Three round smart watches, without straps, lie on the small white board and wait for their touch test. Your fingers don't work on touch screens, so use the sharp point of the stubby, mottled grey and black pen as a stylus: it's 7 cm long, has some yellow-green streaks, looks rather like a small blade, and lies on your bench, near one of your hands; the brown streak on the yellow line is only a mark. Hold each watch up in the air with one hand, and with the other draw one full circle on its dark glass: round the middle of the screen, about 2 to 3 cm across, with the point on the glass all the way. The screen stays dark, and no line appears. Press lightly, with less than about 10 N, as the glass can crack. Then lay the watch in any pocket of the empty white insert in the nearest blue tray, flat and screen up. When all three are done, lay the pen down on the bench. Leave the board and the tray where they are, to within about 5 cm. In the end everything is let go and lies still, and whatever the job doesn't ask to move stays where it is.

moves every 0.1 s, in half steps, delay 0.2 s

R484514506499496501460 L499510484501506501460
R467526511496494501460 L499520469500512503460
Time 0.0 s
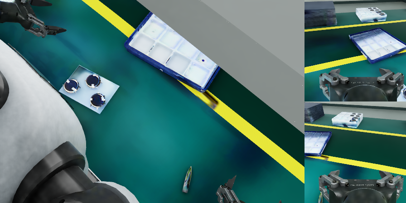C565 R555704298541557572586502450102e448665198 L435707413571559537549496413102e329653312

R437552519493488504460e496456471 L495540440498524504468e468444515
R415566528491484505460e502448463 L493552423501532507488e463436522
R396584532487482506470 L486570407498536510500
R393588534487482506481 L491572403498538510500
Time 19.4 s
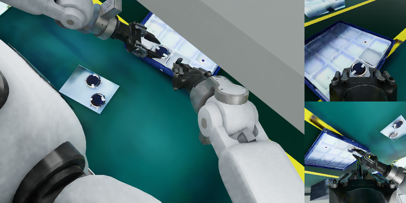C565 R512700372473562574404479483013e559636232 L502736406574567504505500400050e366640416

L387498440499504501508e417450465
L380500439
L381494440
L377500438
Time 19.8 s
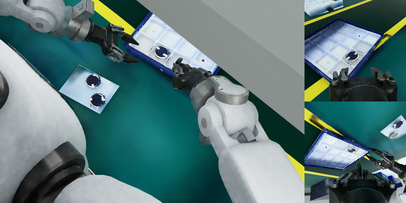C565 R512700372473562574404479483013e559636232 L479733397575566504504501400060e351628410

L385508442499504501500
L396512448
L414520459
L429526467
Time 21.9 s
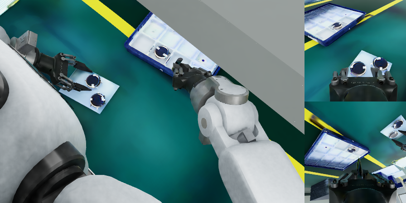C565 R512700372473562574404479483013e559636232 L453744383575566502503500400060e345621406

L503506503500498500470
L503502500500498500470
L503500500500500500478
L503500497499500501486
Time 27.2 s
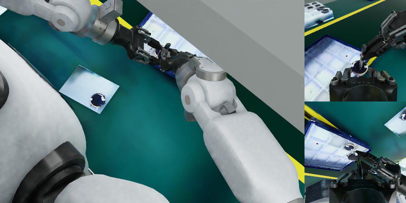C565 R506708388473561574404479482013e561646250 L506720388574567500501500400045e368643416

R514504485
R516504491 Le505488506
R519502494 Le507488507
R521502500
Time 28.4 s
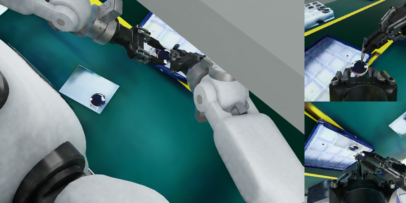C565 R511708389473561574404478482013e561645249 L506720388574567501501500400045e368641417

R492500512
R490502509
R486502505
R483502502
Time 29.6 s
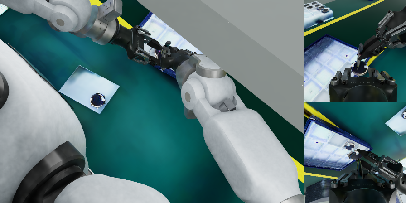C565 R506708389473561575404479483013e561646251 L506720388574567500500499400045e369639418

R505502482
R502494487
R502486493
R500472497
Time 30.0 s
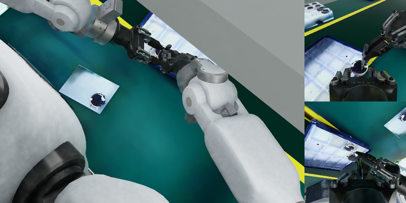C565 R506708386473562574404478483013e561645249 L507720388575567500501500400045e370639418

R503460503
R509460483 L508514509
R516466461 L522526518
R523480445 L538546533500496500490
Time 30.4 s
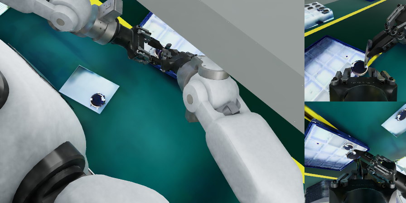C565 R506702385473562574404478483013e561643245 L507720389575567500501500400045e371640418

R523488442 L546558542
R519494453 L536564537
R513498464 L527562533500496503490
R502498482 L516548521
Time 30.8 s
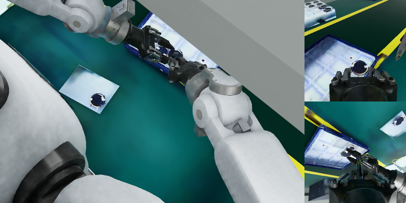C565 R511700374473562574404479483013e559638235 L516731396575566502503500400045e378645419

R499500493 L509536510
R496498498 L503520503
L499510499
L500504497
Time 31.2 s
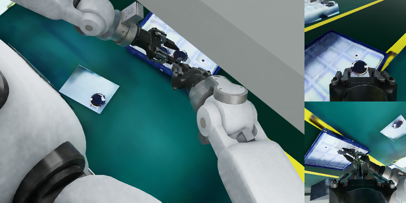C565 R512700372473562574404479483013e559636232 L518736399574567503504500400045e382647419

L500504497
L500502497
L499502496
L499502496
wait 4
L500508497
L499518496
L497524497
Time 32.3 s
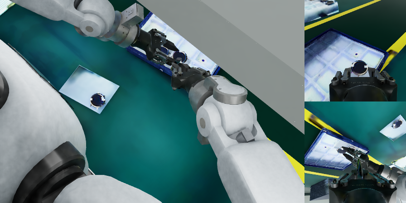C565 R512700372473562574404479483013e559636232 L518737398575567502504500400045e382648419

L497524503
L500518503
L500516503
L499512501
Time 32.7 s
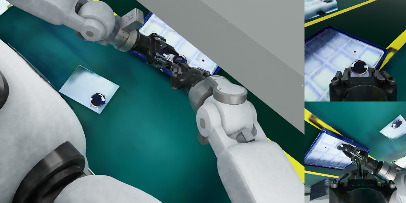C565 R512700372473562574404479483013e559636232 L518741397574567502503500400045e383649419

L500510503
L500506503500500500514
L500502503500500500505
L499488501
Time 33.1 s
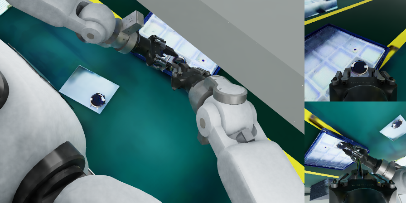C565 R511700372473562574404479483013e559636232 L518743397575567502503500400049e383650418

L497474503
L487454498501496499500
L482440495501494499500
L448456469500490500511
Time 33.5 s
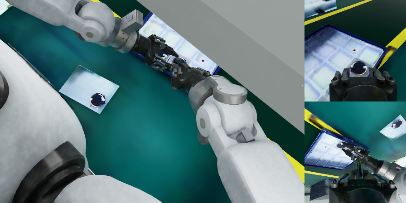C565 R511700372473562574404479483013e559636232 L516738397574567504505500400049e379648418

L421474458501486499511e429496478
L394494437499484501509e418498469
L389496433497482500500
L387492432497482500500
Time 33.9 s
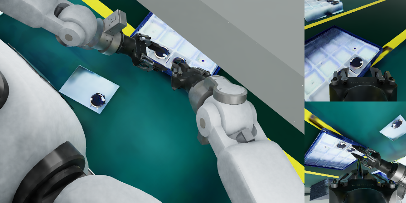C565 R511700372473562574404479483013e559636232 L502734391573567512515501401059e370646416

L382498432497482500500
L385496432497482500500
L383500433497480503500e446492468
L394508439497482503500e455502468
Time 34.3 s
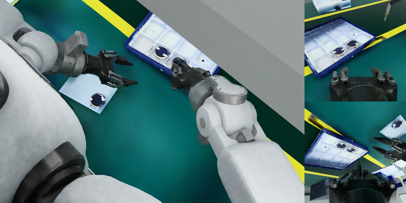C565 R511700372473562574404479483013e559636232 L479733380572566522528501404060e358643410

L402516445497484500500
L420522462499486501500
L431528465498488504500
L456520481500492500500
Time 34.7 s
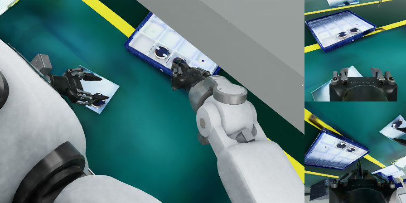C565 R511700372473562574404479483013e559636232 L460735369569566529540500408060e351643405

L465518483
L482510498
L492504500
L498502504
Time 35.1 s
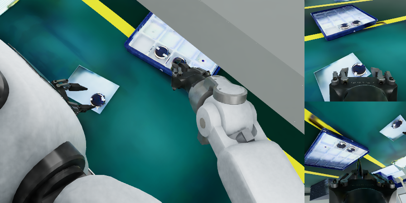C565 R511700372473562574404479483013e559636232 L454738365568566531543499410060e349645404

L498502504
L498502504
L498500504
L507510507501498501500
L516520512
L522524512
L518526511
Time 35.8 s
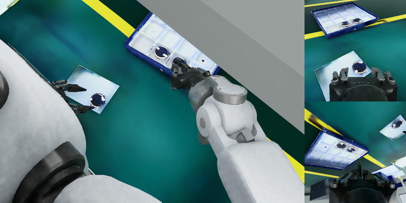C565 R511700372473562574404479483013e559636232 L455740366567567532544500410060e350646403

L512524508
L510520508
L507516505
L506512503
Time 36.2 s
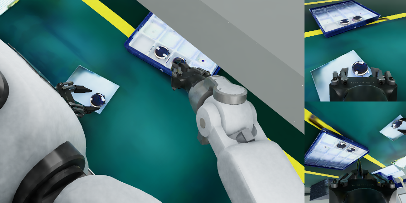C565 R511700372473562574404479483013e559636232 L457745368567567533543500410060e352650403

L504506502500498500469
L504500502500498500469
L503498500500500500478
L501498501500500500486
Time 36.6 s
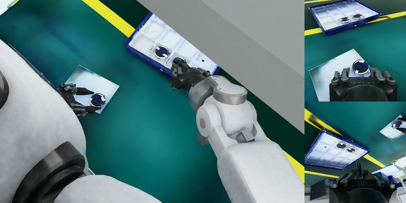C565 R511700372473562574404479483013e559636232 L457746368567567533544500410045e352651403

L501498501500500500486
L501498501500500500486
L504482502
L504464502
L529444511499508499490
L551432518499514499490
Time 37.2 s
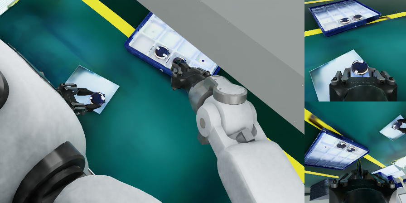C565 R511700372473562574404479483013e559636232 L458742368567568532543500410045e352648404

L589432539502520496490e499466514
L608442542500526497490e508480515
L619448557503528497490
L620452559503528497490
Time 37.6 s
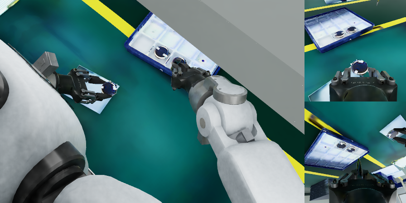C565 R511700372473562574404479483013e559636232 L473732373570568522530499405045e353644407

R492502518 L612460558501526499490
R485504537 L606462555501524499490
R477508558 L587470548503520497490e536522513
R477512570 L572476540501516499490e533522510
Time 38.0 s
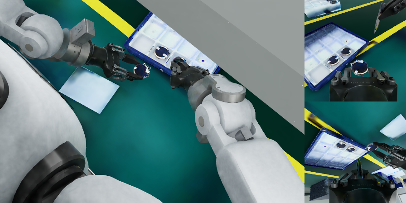C565 R510700375473562574404479483013e559638236 L495724383573568507510499400045e359644411

R478516563 L545488529501510501490
R483522550 L534488523501506499490
R493524531 L517498509
R496524517 L507500507
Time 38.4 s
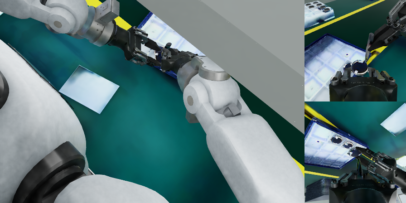C565 R505703387473561574404479482013e561644248 L506720388574567500501500400045e365646413

R501516507
R500508503 Le505490506
Le505492506
hold
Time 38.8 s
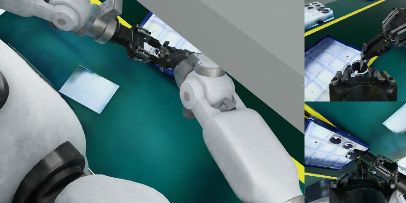C565 R505706389473562574404479482013e561646251 L507720388575567500500500400045e366646414

hold
hold
hold
hold
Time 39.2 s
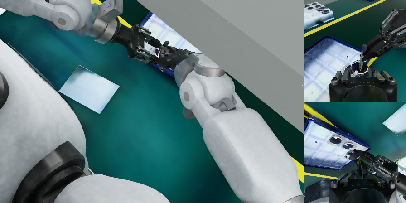C565 R505706389473562574404479482013e561646251 L507720388575567500500500400045e366646414

hold
hold
hold
hold
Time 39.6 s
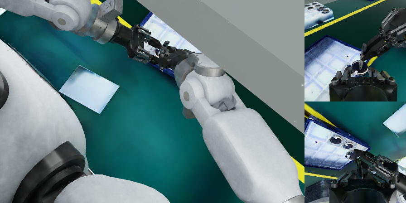C565 R505706389473562574404479483013e561646251 L507720389574567500500500400045e366646414

R501502499
R504506499
R504506499
R507506499
R504504499
R503504497 Le508486509
R500504497 Le508484509
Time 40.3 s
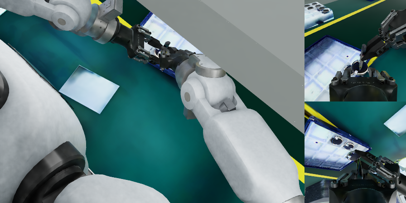C565 R506707389473562574404479483013e561646251 L507720389575567500500500400045e366645414

hold
R500504500
R500504500
R501506499
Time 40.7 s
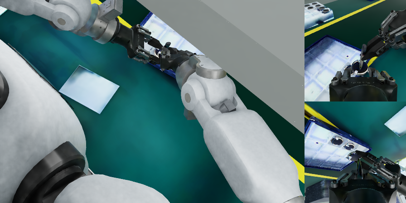C565 R506707389473561574404479483013e561646251 L507720389574567500500500400045e367644415

R501506499
R501506499
R500500500 L500500500
hold
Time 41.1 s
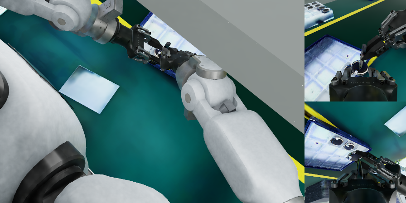C565 R506708389473561574404479482013e561646251 L506720389574567500500500400045e367644415

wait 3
R503502494
R503506489
R508504485
R509506483
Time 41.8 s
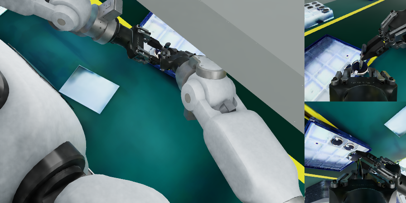C565 R506708389473561574404479482013e561646250 L506720389574567500500500400045e367644415

R512506486
R513504488
R517504492 Le507488507
R520502495 Le508486509
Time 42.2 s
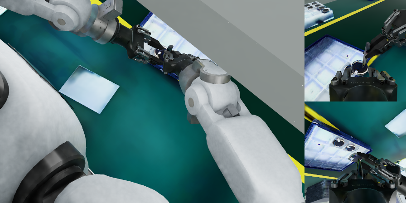C565 R508708387473561574404478482013e561645248 L506720389574567500500500400045e367643416

R523502501
R524502505
R522502510
R521500514
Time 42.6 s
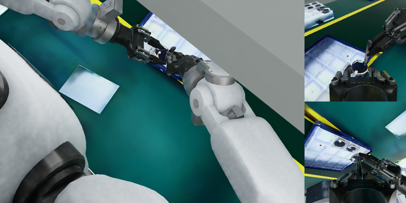C565 R510708386472561574404478482013e561644247 L506720389574567501501500400045e368642416

R512498516
R509498516
R502500517 L500500497
R499500517 L500500497e507488507
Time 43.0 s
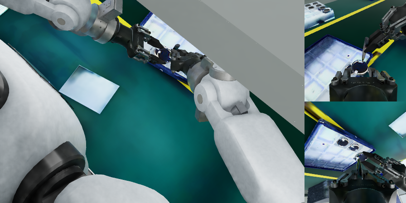C565 R512708389473562574404478482013e561644249 L506720389574567501501500400045e368641417

R492500515 Le507488507
R491498514
R487500509
R483500505
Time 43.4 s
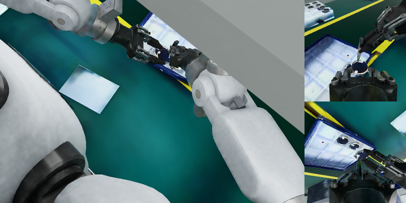C565 R510708392473562574404479483013e561645252 L506721389574567501501500400045e368640417

R482502500
R479504495
R479504489
R479504486
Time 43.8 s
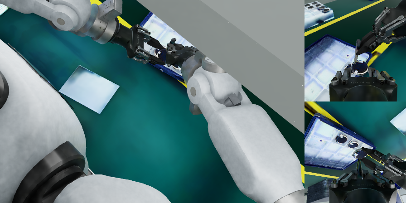C565 R508708392474561574404480483013e561646253 L506720389574567500500500400045e368640417

R482504484
R490504482 Le505490506
R494504481 Le507488507
R498502480
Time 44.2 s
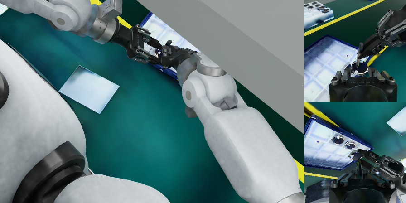C565 R506708390473561574404479483013e561646252 L506720388574567500500500400045e369640417

R502502482
R505500485
R502494490
R500486494
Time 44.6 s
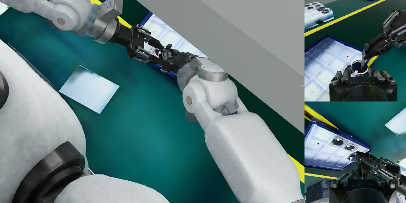C565 R507708387473562574404479483013e561645249 L507720389575567500500500400045e369639418

R500472500
R501458501
R513462472500510508490 L488510514499494501490
R520472439498520518490 L479514530500490500490
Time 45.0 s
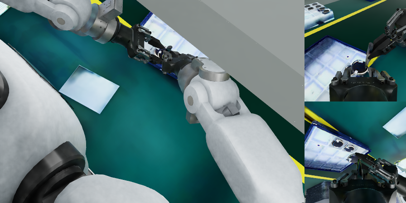C565 R507704385473562573404477484013e560643244 L507720389575566501501500400045e368638418

R522500420490542536490 L462530556501482501490
R514518417485558552490 L450542572500474503490
R505526422484562557490 L446550578499472501490
R506524430484562557490 L448552574500474500490
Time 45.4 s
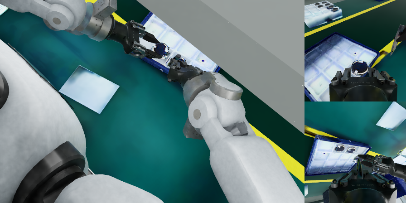C565 R511704372479562576412455512013e557641233 L501724399574566510513500401045e365637417

R506526432484562557490 L456552559500480503490
R509528432487562557490 L464550546500484503490
R509530432490562558490 L477536531499488501490
R509532432491564556490e466484442 L482532519499492501490
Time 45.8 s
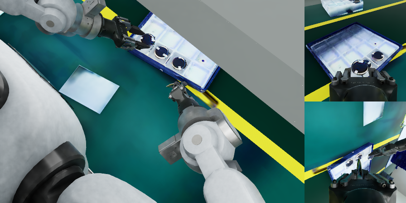C565 R513710358488563577453428551013e551639219 L493733412572566521528500404045e361636415

R509534432493564558490e466482447 L492516510
R506536432496564558490 L496510501
R513538431494564556490 L500504497e496508496
R509538430494564556490 L500502494
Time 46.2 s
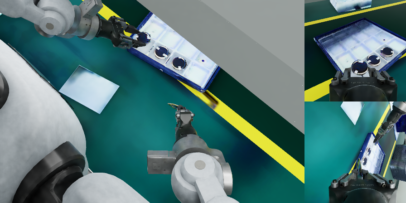C565 R515717345497563578514423563013e546635209 L490736415571566524532500405045e361637414

R513538431496564555490 L502502496
R511542431499564555490
R513544431500566554490
R514550428502566552490
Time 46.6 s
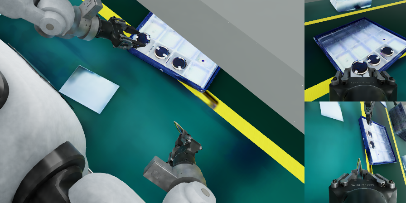C565 R516724332506565576570443543013e542629204 L491737415571567523532500405045e360638414

R511552428503564554490
R511556426503564554490
R512554435503558545490
R507554442502550538490
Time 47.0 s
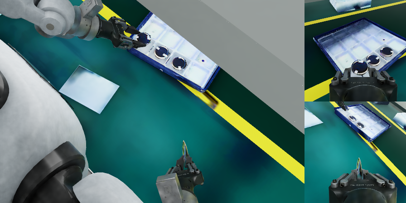C565 R519734318516566573598482495013e541627201 L491737415571567523531500405045e360638414

R505546461501534528490
R503540470500522518490
R502522487501510507490e490514492
R499512493e490508492
